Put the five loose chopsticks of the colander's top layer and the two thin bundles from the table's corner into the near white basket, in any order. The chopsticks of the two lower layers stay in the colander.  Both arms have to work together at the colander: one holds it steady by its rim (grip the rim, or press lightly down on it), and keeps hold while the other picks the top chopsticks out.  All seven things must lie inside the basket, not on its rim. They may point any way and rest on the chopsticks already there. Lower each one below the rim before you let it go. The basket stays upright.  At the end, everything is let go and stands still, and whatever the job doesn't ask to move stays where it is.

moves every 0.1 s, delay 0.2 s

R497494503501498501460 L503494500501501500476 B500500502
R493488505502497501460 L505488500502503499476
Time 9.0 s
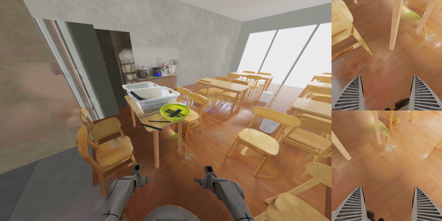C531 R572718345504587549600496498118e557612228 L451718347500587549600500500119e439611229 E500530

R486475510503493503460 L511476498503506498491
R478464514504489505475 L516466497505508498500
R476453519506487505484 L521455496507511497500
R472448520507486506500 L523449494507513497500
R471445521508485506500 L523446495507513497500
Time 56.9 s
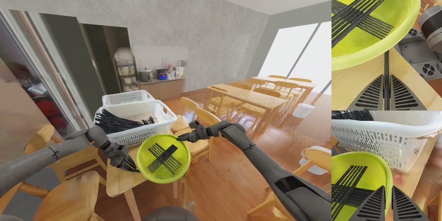C530 R520647388428560535552513585016e591603276 L445668338549587494483503402014e383558267 E500530

L467492488499494500490
L462489488499492500490
L454488492499487501490
L448488495499483501490
L452496493497481500490
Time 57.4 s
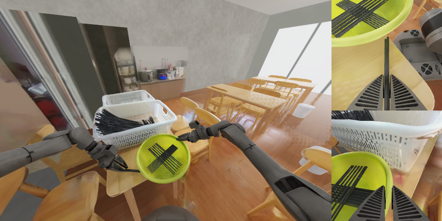C530 R520647388428560535552513585016e591603276 L430660338551586504497506400014e380548260 E500530

L457503490495478497490e496508468
L462502490495475496490e495518460
L474501489495477495490
L493487489496479494490
L502470494499480493490
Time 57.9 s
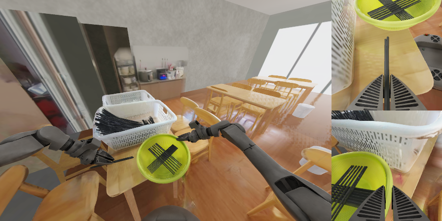C530 R520647388428560535552513585016e591603276 L410652342550584522533505406014e379545245 E500530

L514461488500482492490
L522453488501483491490
L528449492502485491490
L527448497503487491490
L525446506505488491490
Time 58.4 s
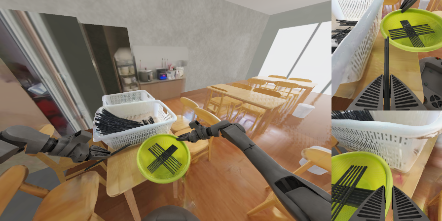C530 R520647388428560535552513585016e591603276 L417627342550576541561503421014e379551225 E500530

L523445513506488492490e506510486
L520445525508488492490e503512498
L516448532508489492490
L510450543509489493490
L506453550510489494490
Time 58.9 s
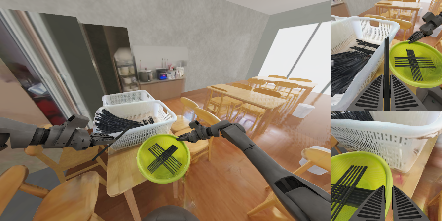C530 R520647388428560535552513585016e591603276 L428601350550563559577499436014e382556220 E500530

L503457556510489494490
L499460560510489494490
L496465563510489496490
L495470564509489496490e496494537
L496476566508489497490e496489539
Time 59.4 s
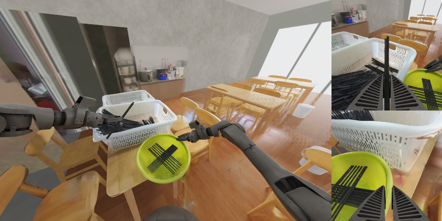C530 R520647388428560535552513585016e591603276 L429585378542549576588499453014e381562235 E500530

L493483567507488498490
L494491566506488499490
L494498565504487500490
L496510559500486501490
L498515554498486501490
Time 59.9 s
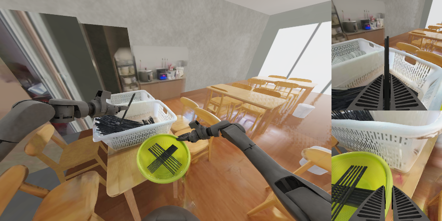C530 R520647388428560535552513585016e591603276 L429589409525545586596499472014e382561257 E500530

L503523546495487500490
L506533540493488500490
L509541533490488500490
L512547528488488499490e540518550
L518550523487489498490
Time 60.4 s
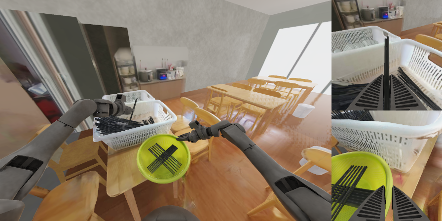C530 R520647388428560535552513585016e591603276 L428610429503557582600501496014e394567283 E500530

L522554518486489498490
L526553513485489497490
L530551509484488496490
L528542505488491497490
L525533504492493497490
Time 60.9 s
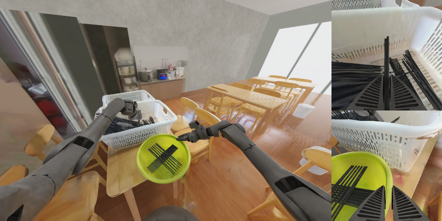C530 R520647388428560535552513585016e591603276 L437640436489577562599501517014e414571304 E500530

L513524502496496498490
L507516502
L501509501
L500505500e505504500
L500503500e504504500
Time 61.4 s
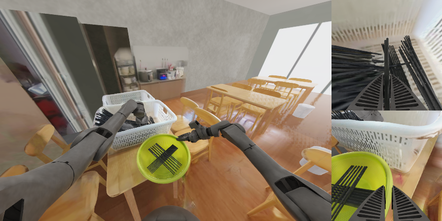C530 R520647388428560535552513585016e591603276 L443651436487582556597500522014e425568312 E500530

L504505497
L502504498
L501503498
L500503499
L500503499
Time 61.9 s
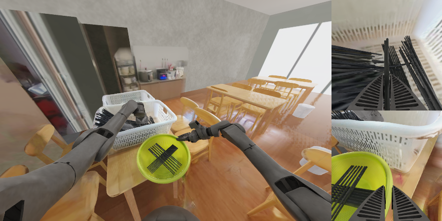C530 R520647388428560535552513585016e591603276 L443651437487582556597500523014e426569312 E500530

L500503499
L500502499
L500502499
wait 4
R500501500500500500528 L500501499499500500517
R500501500500500500528 L500501499500500500517
R499500501500500500517 L500499501500500500514
hold
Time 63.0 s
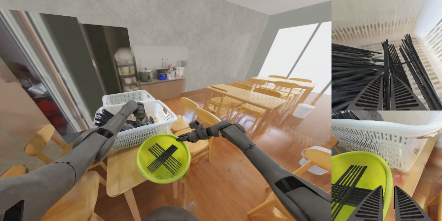C530 R520648388428560535552513585033e591603276 L443652436487582556597500523021e426568312 E500530

L499499501
R498498500 L501498502
R498498500 L501498502
R498493500 L501491502
R498488501 L501483502501501500500
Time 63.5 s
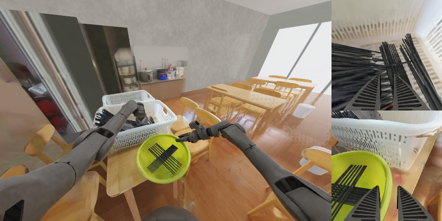C530 R520648388428561535552513584042e591603276 L443652436487582555597500523029e425569312 E500530

R499477501 L502466503506504501500
R500469500502500502500 L501454502509508502500
R500464498504500506500 L499455499512512502500
R501466494505499508500 L498455499514514502500
R500476492505499506500 L497460498514515501500
